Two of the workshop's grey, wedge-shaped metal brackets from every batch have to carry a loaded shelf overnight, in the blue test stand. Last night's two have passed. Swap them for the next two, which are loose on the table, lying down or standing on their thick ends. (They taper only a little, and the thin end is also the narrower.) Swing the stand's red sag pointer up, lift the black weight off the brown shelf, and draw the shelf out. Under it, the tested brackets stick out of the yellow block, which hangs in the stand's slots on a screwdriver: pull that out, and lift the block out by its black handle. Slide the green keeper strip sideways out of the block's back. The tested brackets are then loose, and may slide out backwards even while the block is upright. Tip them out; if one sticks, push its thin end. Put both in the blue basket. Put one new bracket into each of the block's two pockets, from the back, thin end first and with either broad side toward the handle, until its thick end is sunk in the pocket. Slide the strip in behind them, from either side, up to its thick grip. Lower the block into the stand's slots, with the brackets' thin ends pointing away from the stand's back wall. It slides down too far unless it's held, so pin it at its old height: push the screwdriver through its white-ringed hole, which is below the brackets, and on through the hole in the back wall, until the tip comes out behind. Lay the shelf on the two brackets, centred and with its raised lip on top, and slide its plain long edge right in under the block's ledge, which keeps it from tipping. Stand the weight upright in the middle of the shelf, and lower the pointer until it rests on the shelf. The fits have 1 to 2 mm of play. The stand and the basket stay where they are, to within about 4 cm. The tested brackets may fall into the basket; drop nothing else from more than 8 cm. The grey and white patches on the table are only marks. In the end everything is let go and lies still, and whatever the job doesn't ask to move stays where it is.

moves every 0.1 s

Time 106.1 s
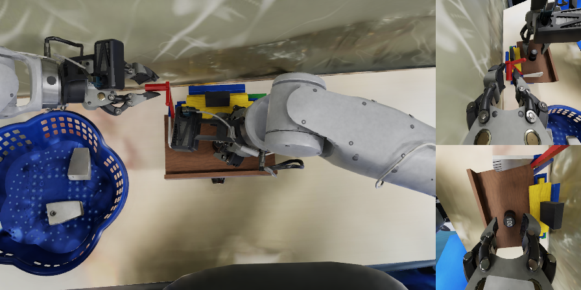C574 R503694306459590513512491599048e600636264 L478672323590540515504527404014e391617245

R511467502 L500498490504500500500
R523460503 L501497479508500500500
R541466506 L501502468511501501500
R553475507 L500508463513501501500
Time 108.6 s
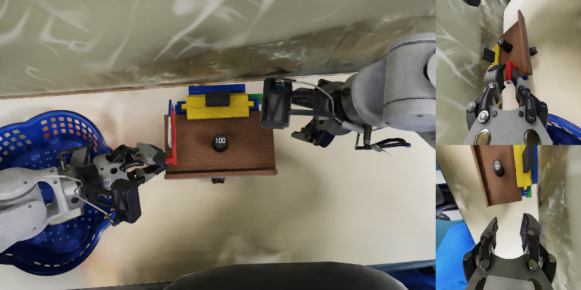C574 R535675308459590514512491599049e620627249 L479696298590527534503574433013e381628229

L500501500499500501515
L499501500499500501515
L489495496500500500510
L479491492
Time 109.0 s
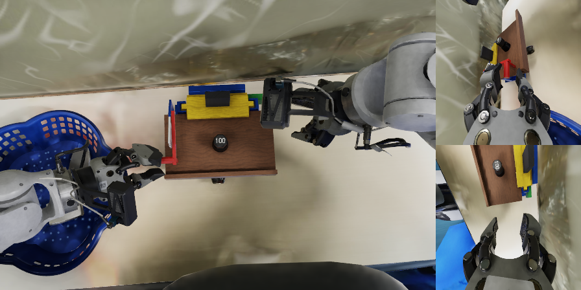C574 R535675308459590514512491599049e620627249 L476696296590529534502573432028e380628226

L473475494496500499500
L474460497492500499500
L480453503493499499500
L487455505493499499500
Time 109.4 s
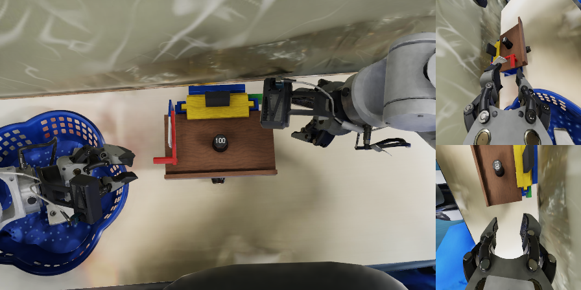C574 R535675308459590514512491599049e620627249 L466685293590533529502562422028e376626214

L494472505497500499500
L499486505
L500495502
L500495502
L501495502
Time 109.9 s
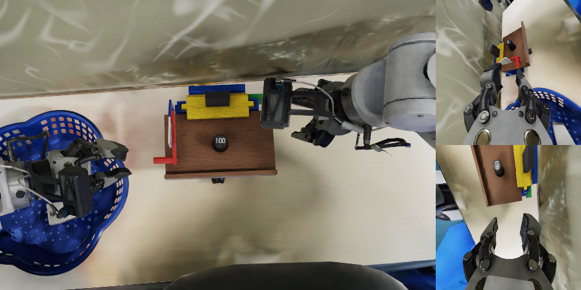C574 R535675308459590514512491599049e620627249 L465680294590533529503561421028e376626211

L501495502
L501497502
L501498501
hold
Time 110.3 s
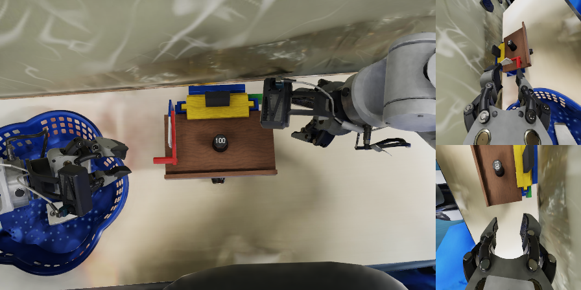C574 R535675308459590514512491599049e620627249 L465679294590533529503562422028e376626211

hold
hold
hold
hold
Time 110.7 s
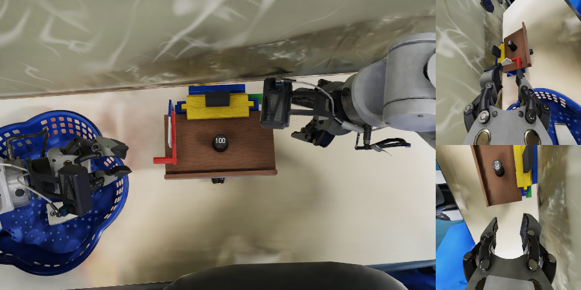C574 R535675308459590514512491599049e620627249 L465679294590533529503562422028e376626211

hold
hold
hold
hold
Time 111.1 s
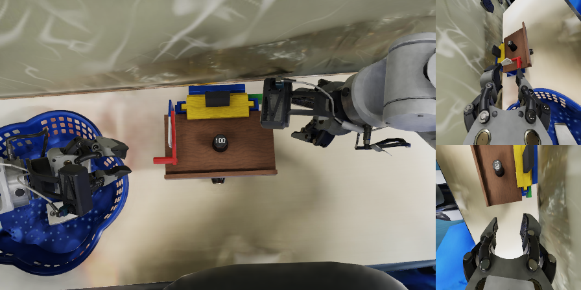C574 R535675308459590514512491599049e620627249 L465679294590533529503562422028e376626211

hold
hold
hold
hold
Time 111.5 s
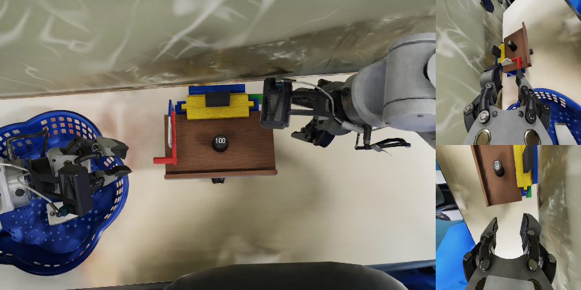C574 R535675308459590514512491599049e620627249 L465679294590533529503562422028e376626211

done
